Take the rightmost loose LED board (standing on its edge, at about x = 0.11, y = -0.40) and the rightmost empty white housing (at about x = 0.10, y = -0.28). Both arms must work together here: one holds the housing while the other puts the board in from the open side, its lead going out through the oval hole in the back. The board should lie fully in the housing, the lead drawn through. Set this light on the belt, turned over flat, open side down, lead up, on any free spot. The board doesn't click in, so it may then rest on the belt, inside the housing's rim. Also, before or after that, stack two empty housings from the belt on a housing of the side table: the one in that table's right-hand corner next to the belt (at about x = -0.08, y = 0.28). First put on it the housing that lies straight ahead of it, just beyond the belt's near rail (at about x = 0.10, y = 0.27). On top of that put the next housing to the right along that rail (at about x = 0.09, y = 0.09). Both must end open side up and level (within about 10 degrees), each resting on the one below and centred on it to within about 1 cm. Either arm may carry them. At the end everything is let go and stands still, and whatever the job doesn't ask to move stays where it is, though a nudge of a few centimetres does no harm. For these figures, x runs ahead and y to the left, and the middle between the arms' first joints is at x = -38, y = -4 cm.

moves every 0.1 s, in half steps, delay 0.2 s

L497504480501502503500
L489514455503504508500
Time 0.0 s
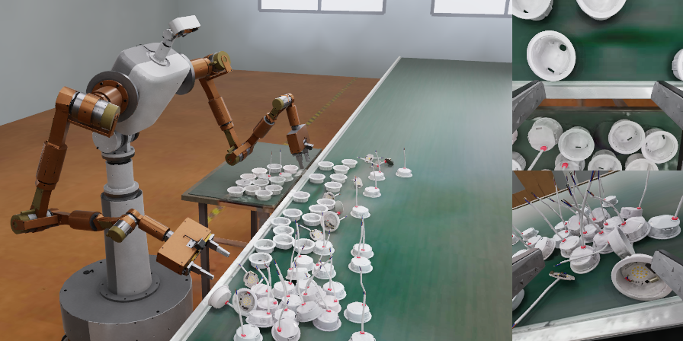C520 R475691582587537467456527414084e335680638 L554693798526596491465501406084e487687832

L484518425505506510500
L480522402506508513500
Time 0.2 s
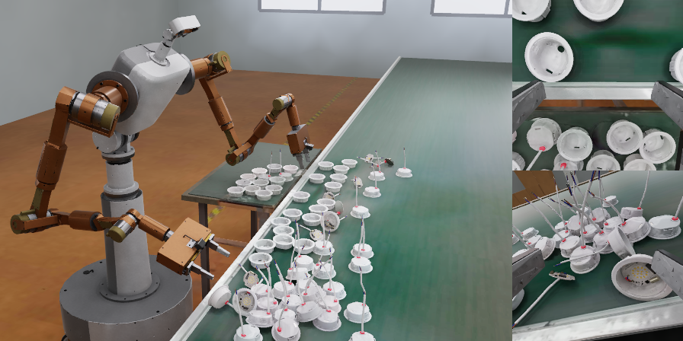C520 R475691582587537467456527414084e335680638 L554693796525596491464501407084e488687830

L479524393505508515500
L479524393505508515500
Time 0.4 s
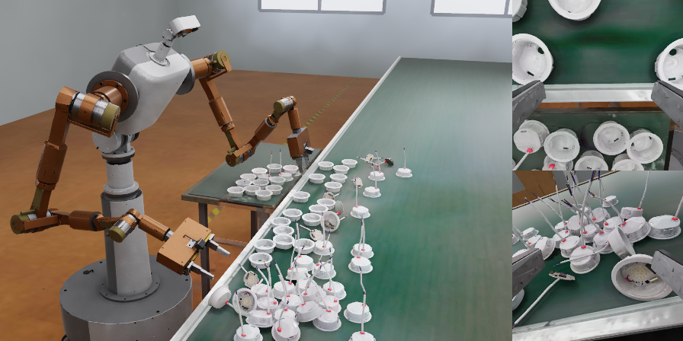C520 R475691582587537467456527414084e335680638 L552695787521597492462501407084e489686823

L481520409504508512500
L484516425505508510500
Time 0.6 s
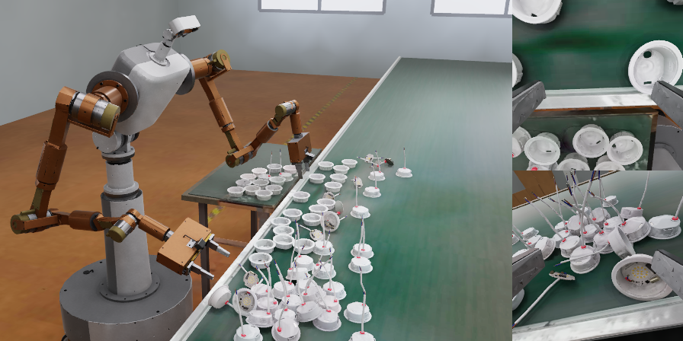C520 R475691582587537467456527414084e335680638 L550697773515599494460500409084e491685814

L485512445503506508500
L488510459502504507500
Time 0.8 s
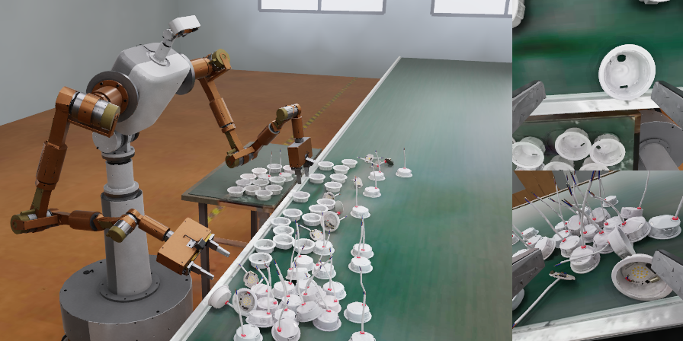C520 R475691582587537467456527414084e335680638 L549699766512599494458500409084e492684809

L491508479
L494506493
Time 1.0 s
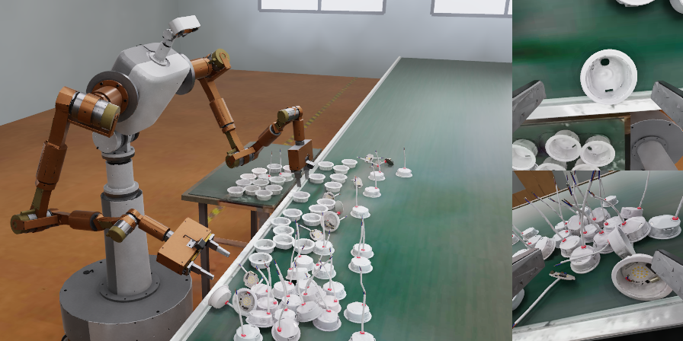C520 R475691582587537467456527414084e335680638 L548700760509599495456500410084e492683804

L496506499
L496506500
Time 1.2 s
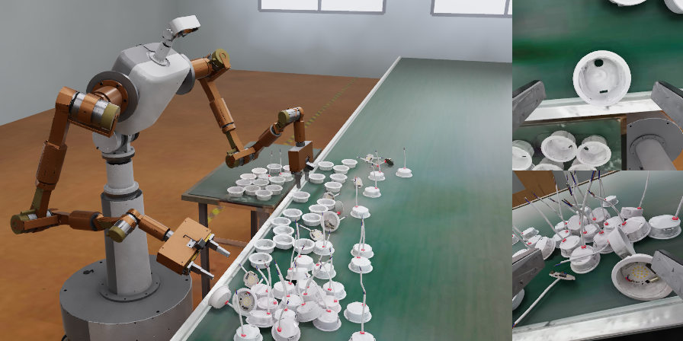C520 R475691582587537467456527414084e335680638 L548700760509599495456499410084e492683803

L494504500
L494504500
L494506500
L494506500
L496506500
L494506498
L494504498
L494504500
L494506500
L496506500
L494506500
L494504500
L494504500
L496506500
L496506500
L494506500
L494504498
L494504498
L496504499
L496504500
L497504501
L494522500
L490540498
L490552498
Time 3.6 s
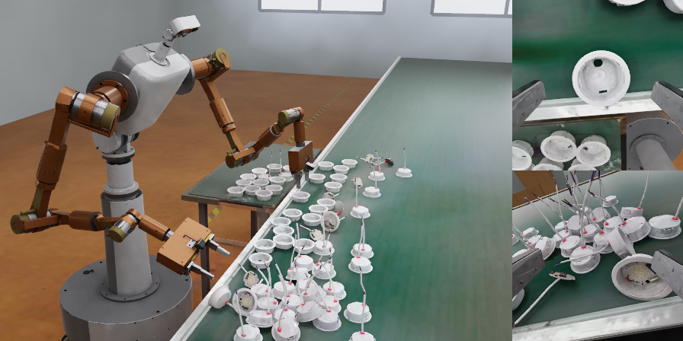C520 R475691582587537467456527414084e335680638 L548700759509599495456499410084e492683804

L492556499
L493546502
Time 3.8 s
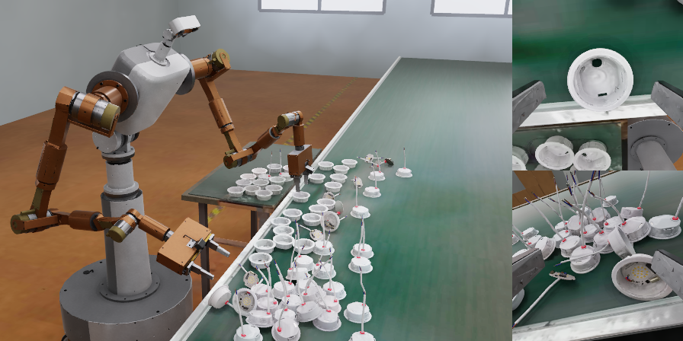C520 R475691582587537467456527414084e335680638 L547706759509599495456499410084e489684806

L493534502
L496518500502500501484
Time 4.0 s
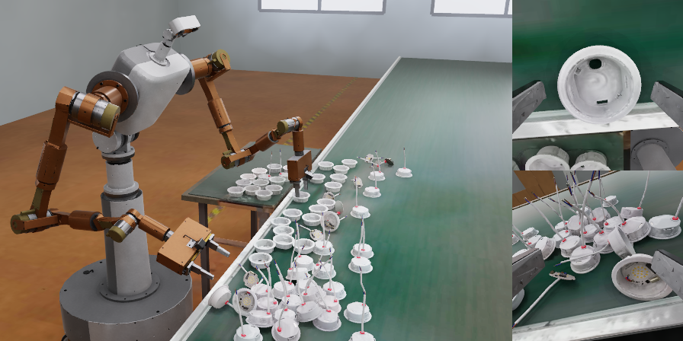C520 R475691582587537467456527414084e335680638 L547710759509599495456499410084e487685807

L496506499502500501484
L496504499
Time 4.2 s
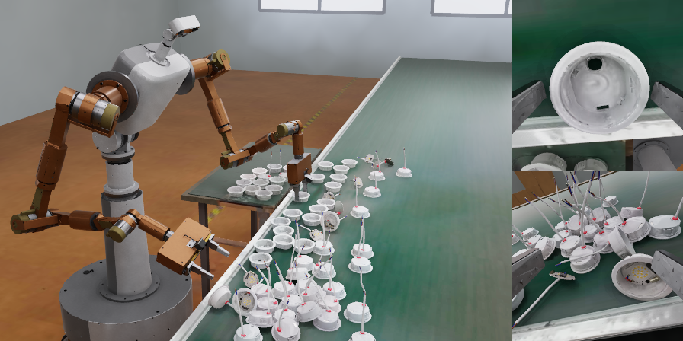C520 R475691582587537467456527414084e335680638 L547713759509599495456499410078e486686808

L496504500
L496502500
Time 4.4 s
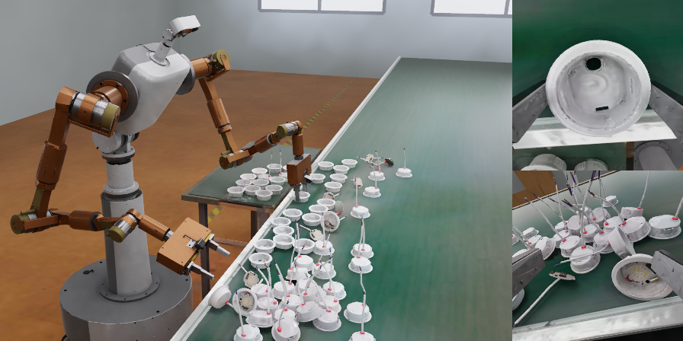C520 R475691582587537467456527414084e335680638 L547713759509599495456500410072e486686808

L496476500500500500506
L496448500
L457456522501492503500e492502503
L418474548501484503500e453518523
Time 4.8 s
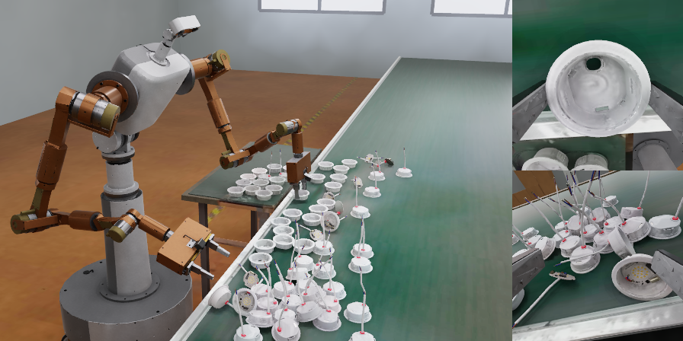C520 R475691582587537467456527414084e335680638 L546709760509599496456500410072e486686808

L395492561502480501500
L387502566502478501500
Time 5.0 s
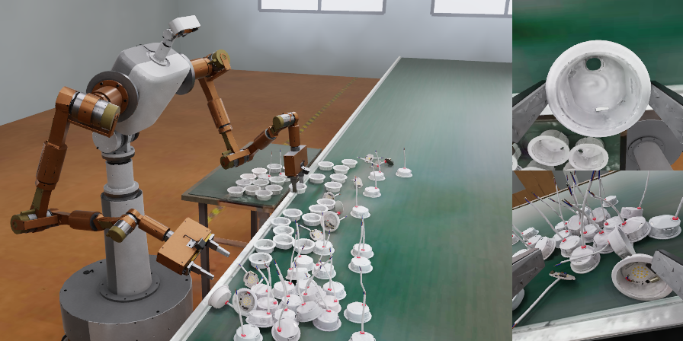C520 R475691582587537467456527414084e335680638 L541704763510599496461500408072e485686808

L388508564501480503500
L394512560501480503500
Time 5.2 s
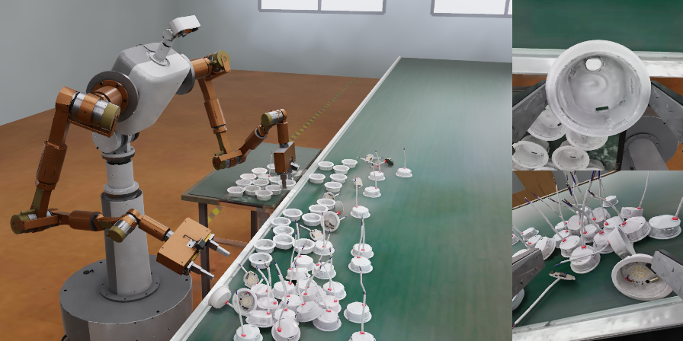C520 R475691582587537467456527414084e335680638 L527703771510599497471500404072e473689812

L424524542499486502500
L452534524501492503500e444504551
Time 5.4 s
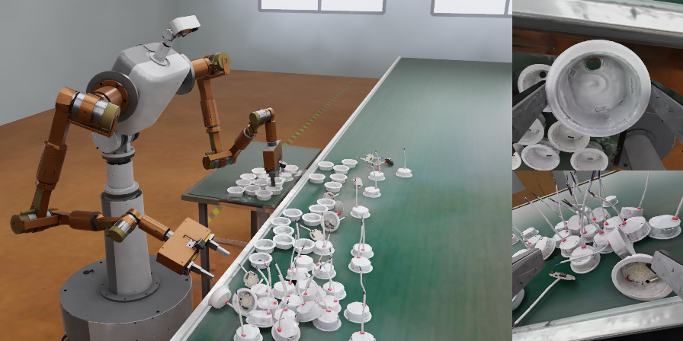C520 R475691582587537467456527414084e335680638 L518704776510599498477500403072e465691816

L476536512e472502545
L492538505
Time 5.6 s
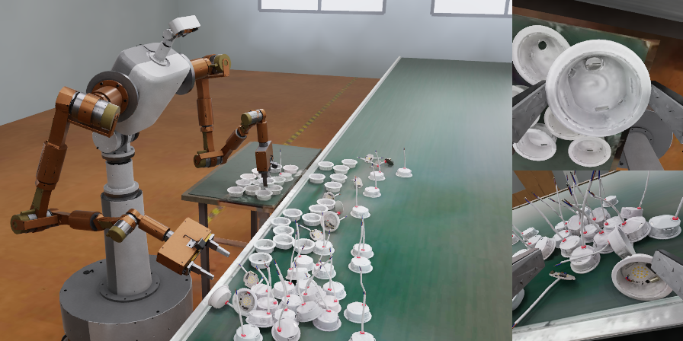C520 R475691582587537467456527414084e335680638 L511707780509600498482500402072e457692820

L497522503
L496506500
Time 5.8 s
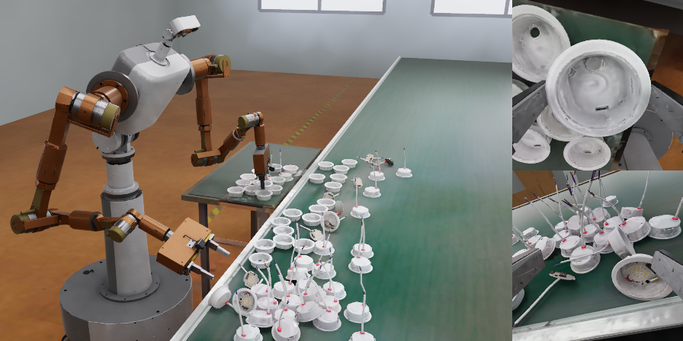C520 R475691582587537467456527414084e335680638 L510710780510600498483499402072e454692824

L496502499
L496502500
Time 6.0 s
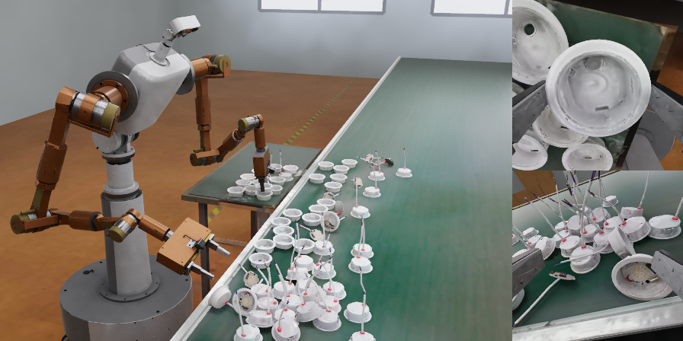C520 R475691582587537467456527414084e335680638 L509712781509600498483500402072e453692825

L496504500
L498504499
hold
L496502499
L496502500
L496502500
L496502499
hold
L496502500
hold
L499506502
L503512503
L501510503
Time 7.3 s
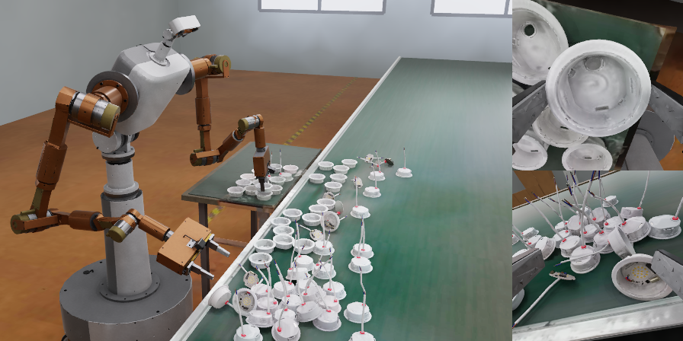C520 R475691582587537467456527414084e335680638 L509712781509600498483500402072e453692826

L499508502
L498504499500502500514
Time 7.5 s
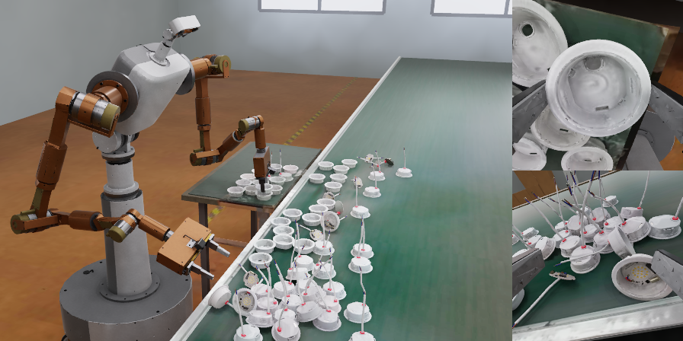C520 R475691582587537467456527414084e335680638 L510713781509600498483500402072e453692826

L498502499500502500512e505500508
hold
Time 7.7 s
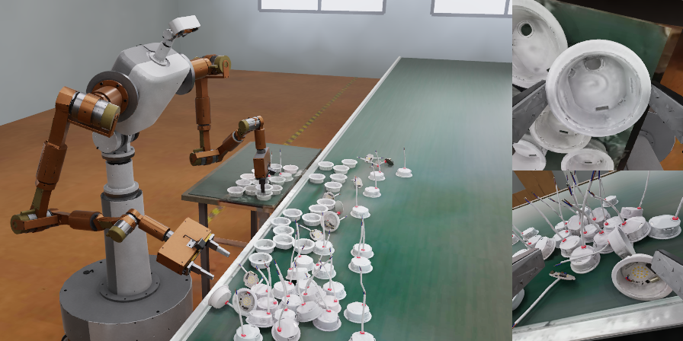C520 R475691582587537467456527414084e335680638 L510713781509600498483500402076e453692827

hold
hold
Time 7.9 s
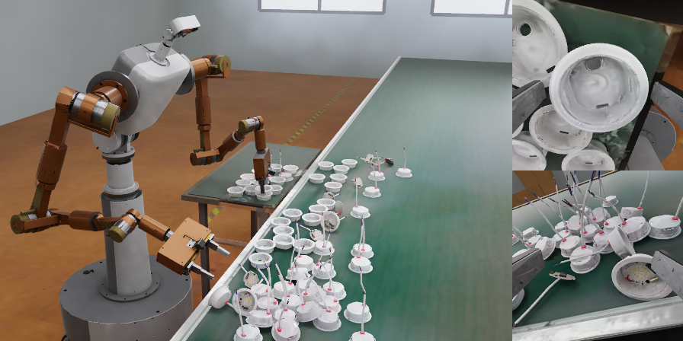C520 R475691582587537467456527414084e335680638 L510714781509600498482500402084e453692828

hold
L500482500
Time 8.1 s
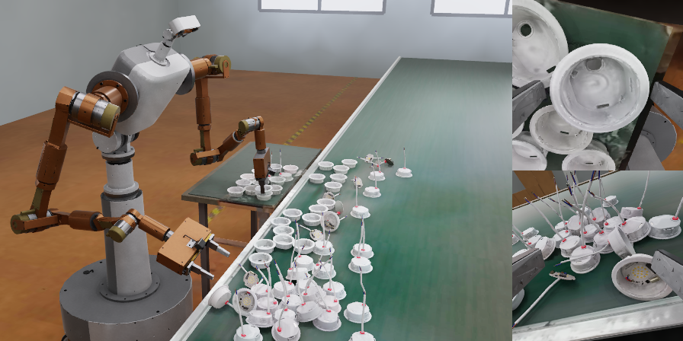C520 R475691582587537467456527414084e335680638 L510714781509600498482500402084e453692828

L500462500
L501462498
L501468498
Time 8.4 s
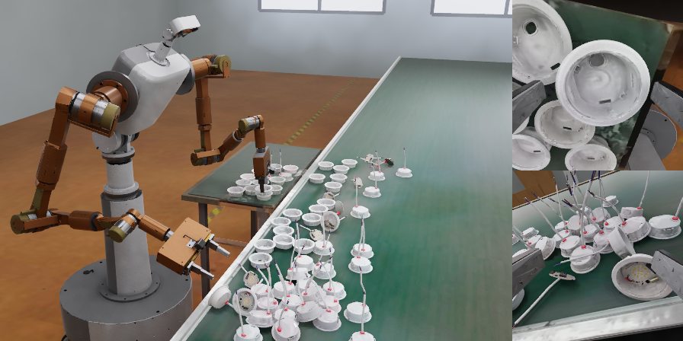C520 R475691582587537467456527414084e335680638 L510711782509600499482500402084e455692827

L500482500
L501496498
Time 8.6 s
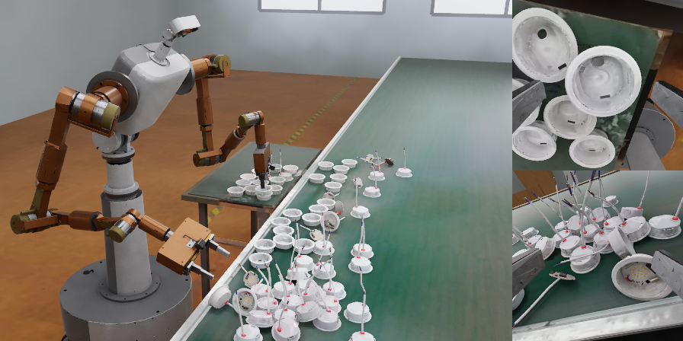C520 R475691582587537467456527414084e335680638 L510707782509600499482501402084e458692824

hold
hold
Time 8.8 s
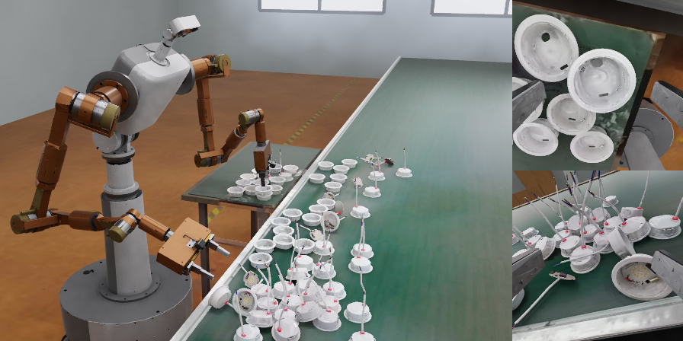C520 R475691582587537467456527414084e335680638 L510706782510600498482500402084e458692823

L509498478500498500500
L517496455500494500500
L531492424500492500500
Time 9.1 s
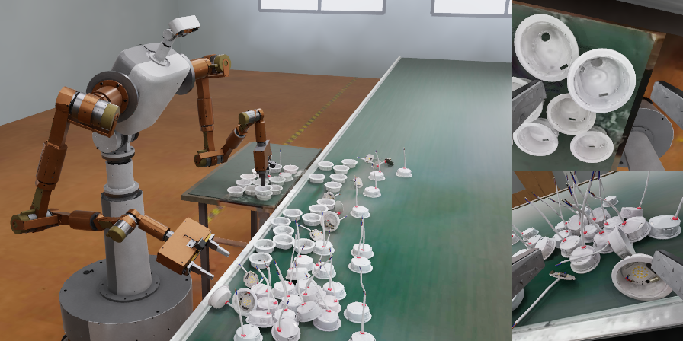C520 R475691582587537467456527414084e335680638 L510706781509600499482500402084e459692822

L540490400500492500500
L545488389498492499500
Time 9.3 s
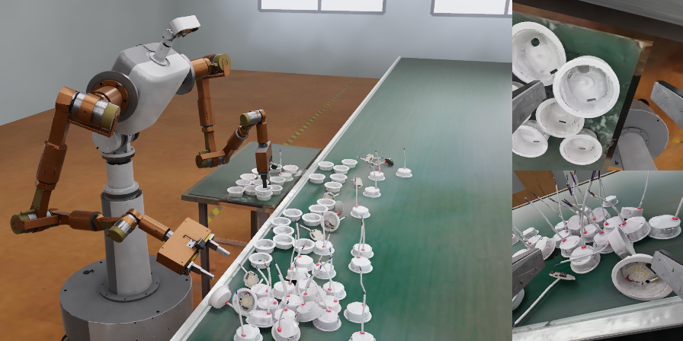C520 R475691582587537467456527414084e335680638 L514705773509600499486501401084e463691814

L545488387498490499500e563476426
L545486387498490499500e567470431
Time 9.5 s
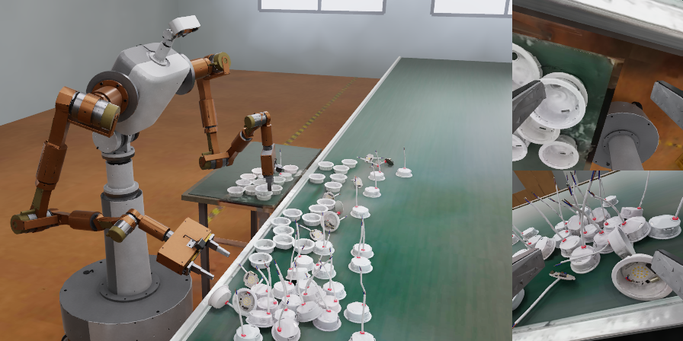C520 R475691582587537467456527414084e335680638 L517705764509600499488500401084e467690807

L545486387500492500500
L546488391500490500500
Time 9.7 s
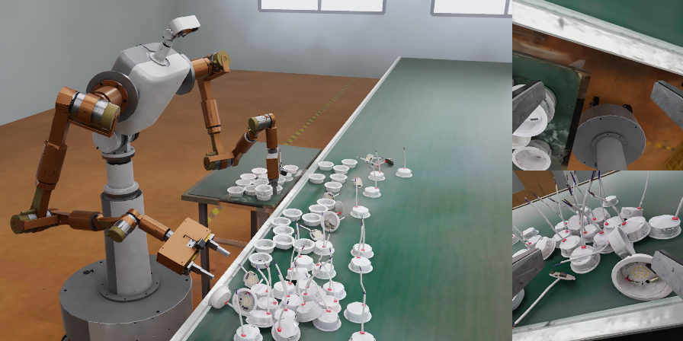C520 R475691582587537467456527414084e335680638 L522704751509600499493500400084e473687798

L543486388498492499500
L538488405500492500500e561458453
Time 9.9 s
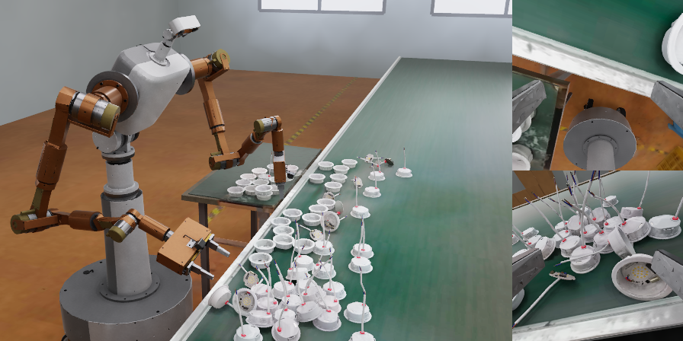C520 R475691582587537467456527414084e335680638 L527703739509600500496500400084e478683790

L533490420500494500500e562462468
L525492445501496498500
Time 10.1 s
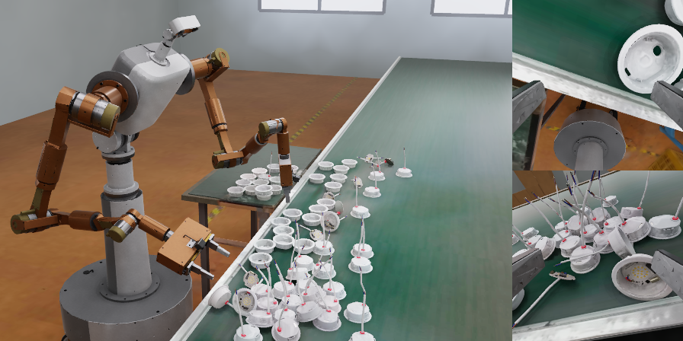C520 R475691582587537467456527414084e335680638 L531701724508600499500499400084e485677782

L518494460
L510496480e521488495
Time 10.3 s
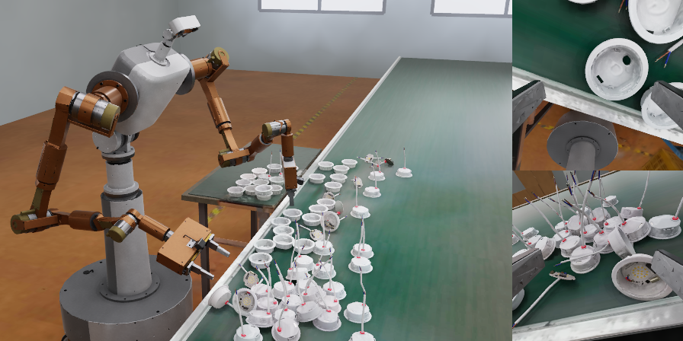C520 R475691582587537467456527414084e335680638 L534701720509600499502499400084e489675779

L501498496e517496506
hold
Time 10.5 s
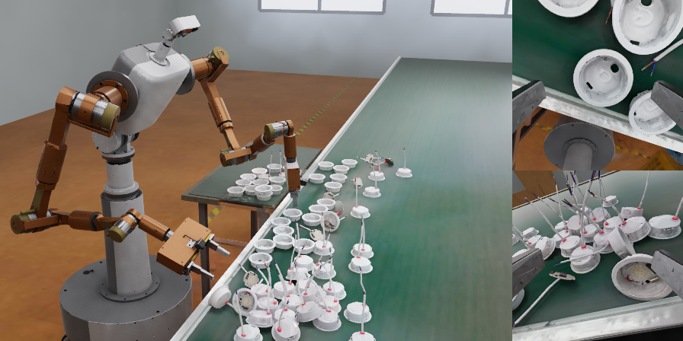C520 R475691582587537467456527414084e335680638 L535700715509600499502499400084e491673777

hold
hold
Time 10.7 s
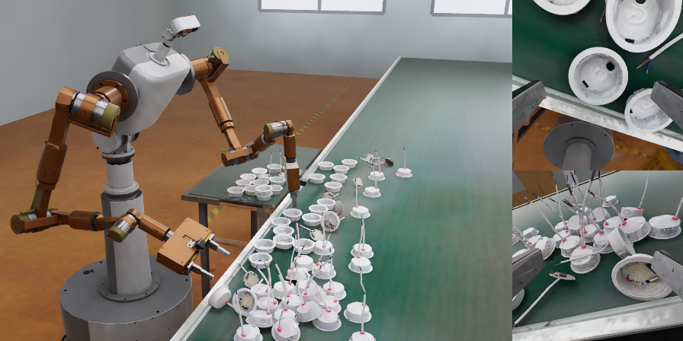C520 R475691582587537467456527414084e335680638 L535700716509600499502499400084e492672777

L500518500
L500534500
L497546501
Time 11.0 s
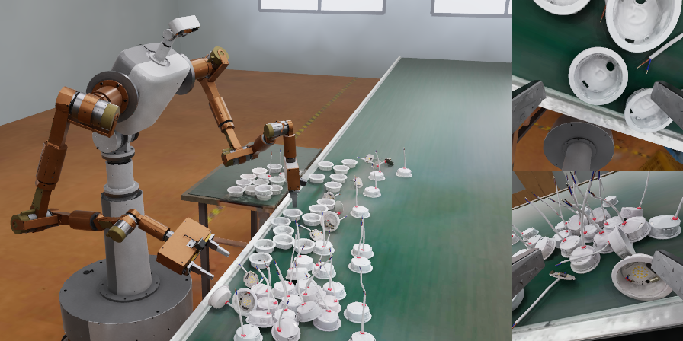C520 R475691582587537467456527414084e335680638 L535701716509600499502499400084e492673778

L499550504e511512534
L499542504e517508534
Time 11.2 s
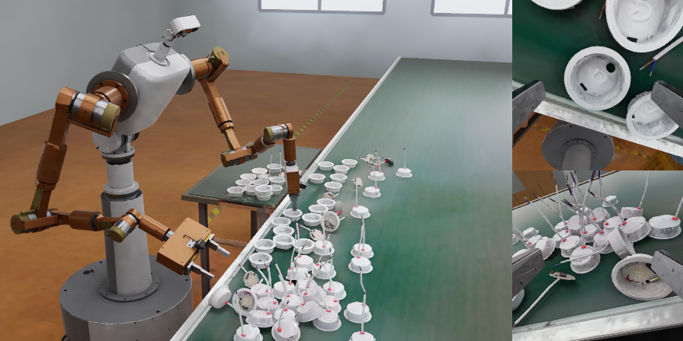C520 R475691582587537467456527414084e335680638 L535706715509600499502499400084e491674780

L500534504
L499518502500498500483
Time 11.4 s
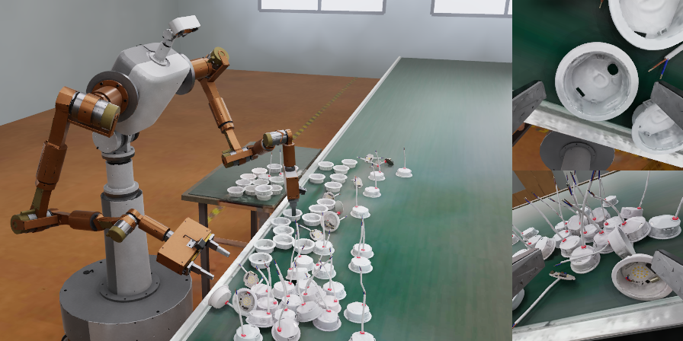C520 R475691582587537467456527414084e335680638 L535710716509600499502499400084e492675782

L499504502500498500483
L500500500500500500494
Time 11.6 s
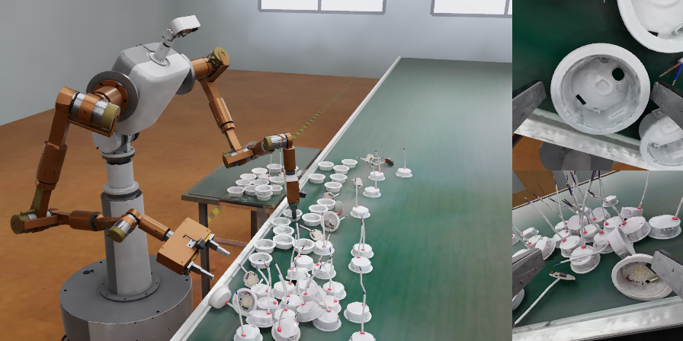C520 R475691582587537467456527414084e335680638 L535713716509600499503499400073e492675784

L500500500500500500495
L500500500500500500495
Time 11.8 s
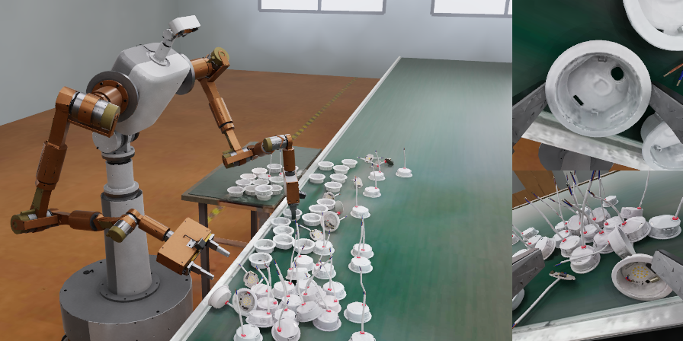C520 R475691582587537467456527414084e335680638 L535713716509600499503499400073e492676784

L500476500500500500505
L500452500
L489450530500504500500e524498522
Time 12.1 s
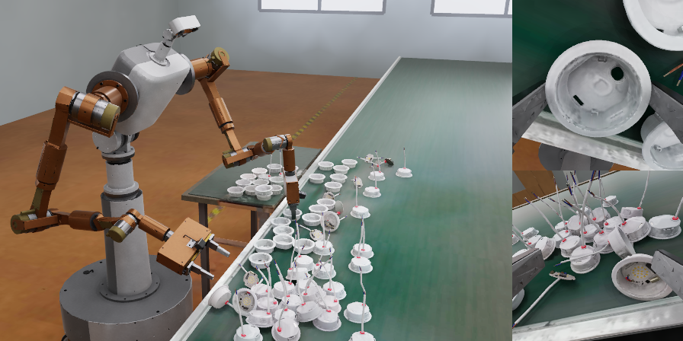C520 R475691582587537467456527414084e335680638 L535712717509600500503499400073e492675784

L477454560500506500500e518512548
L468478590500508500500
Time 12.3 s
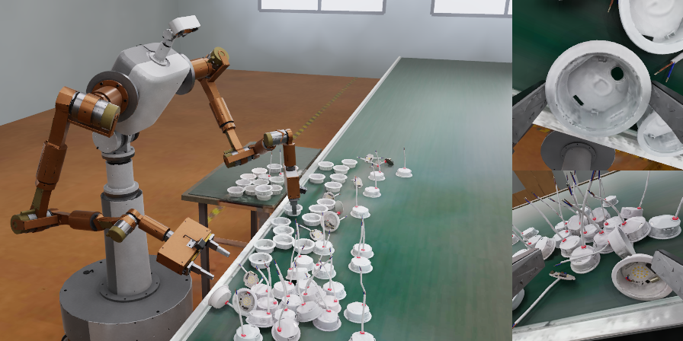C520 R475691582587537467456527414084e335680638 L534707717509600499502499400073e494675784

L457498608500510500500
L452504614500510500500
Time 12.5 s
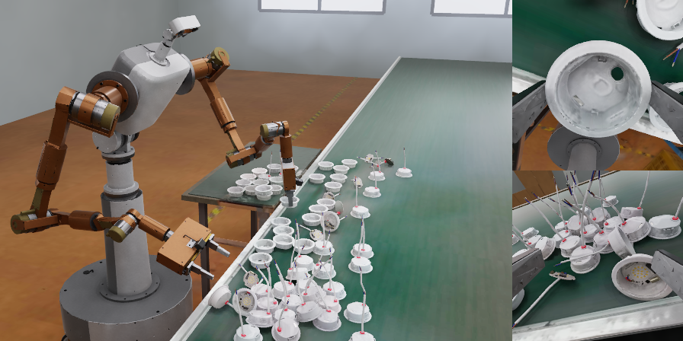C520 R475691582587537467456527414084e335680638 L531702725509600499500499400073e495677790

L453504613500510500500
L455504613500510500500
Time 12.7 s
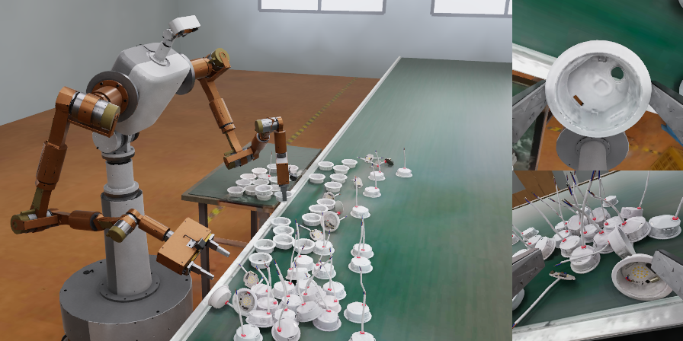C520 R475691582587537467456527414084e335680638 L527702737509600498496498400073e492681799

L452504614500510500500
L453504611502510501500
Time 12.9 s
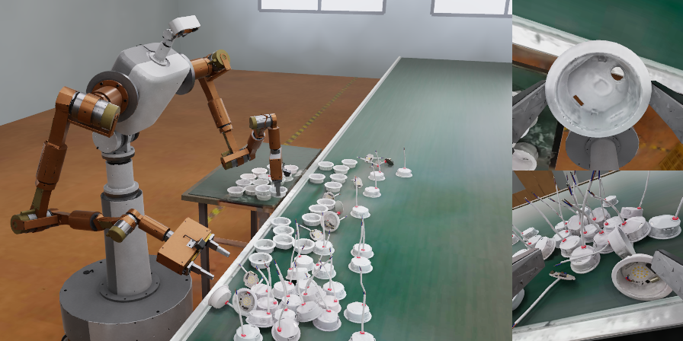C520 R475691582587537467456527414084e335680638 L520702752509600497491498400073e487685811

L456502609502510501500
L462504593500508500500
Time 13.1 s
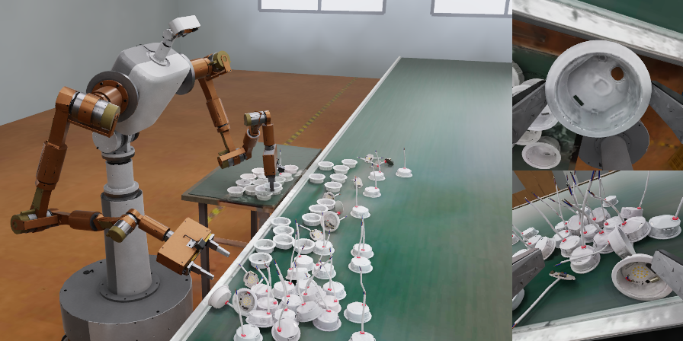C520 R475691582587537467456527414084e335680638 L516702761509600497488498401073e484687819

L469510576502506501500e355528477
L482518542e361526449
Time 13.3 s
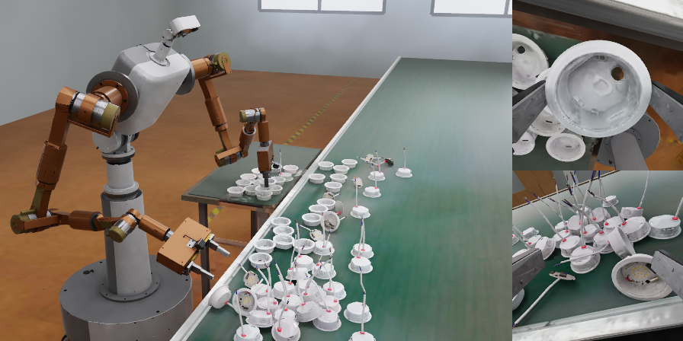C520 R475691582587537467456527414084e335680638 L512702772509600497484499401073e478689827

L477530515e430508492
L495518507
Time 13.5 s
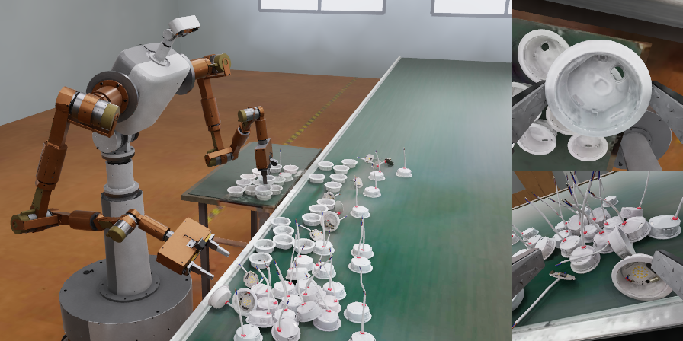C520 R475691582587537467456527414084e335680638 L511704779510599498482500402073e468691828

L499504502
hold
